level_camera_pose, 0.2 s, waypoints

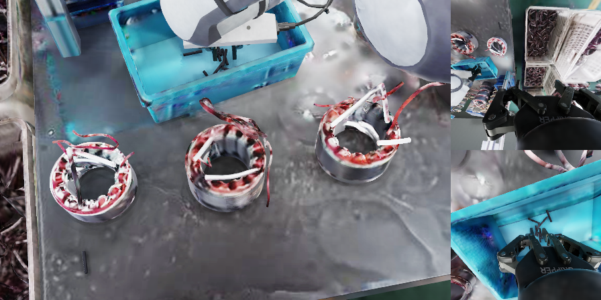R -29 830 605, 1 100 0, -100 1 -6, 28. L -426 462 250, -12 88 45, -97 -1 -24, 88. Camera 856, -3 89 45, 100 3 0
R493707401501600500400501494028 L393615313488588545403499476088

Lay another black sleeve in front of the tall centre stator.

R492708402500600500400500493028
